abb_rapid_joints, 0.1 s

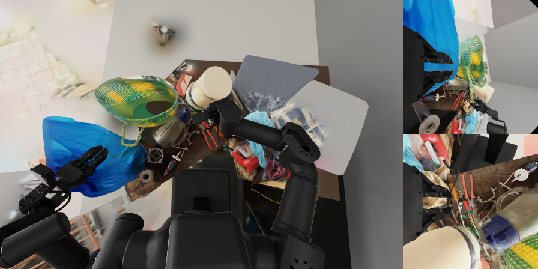R joints -79 -26 94 -94 2 47 75, 477 -46 134, -1 1 -100, 92 39 -1, 28. L joints 42 28 82 -149 40 67 -61, 267 434 353, 75 -32 -58, -38 -92 2, 21. Camera 263 11 967, 15 1 -99, 5 -100 0
T_ROB_R: MoveAbsJ [-79.5,-25.8,94.1,-94.0,2.0,46.6,74.9], vmax, fine, tool0;
T_ROB_R: g_MoveTo 28.0;
T_ROB_L: MoveAbsJ [42.0,28.4,82.0,-148.9,39.8,67.2,-61.1], vmax, fine, tool0;
T_ROB_L: g_MoveTo 21.4;

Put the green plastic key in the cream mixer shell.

T_ROB_R: MoveAbsJ [-80.9,-18.3,96.7,-89.9,4.7,45.9,76.6], vmax, fine, tool0;
T_ROB_R: g_MoveTo 29.2;
T_ROB_L: g_MoveTo 20.6;
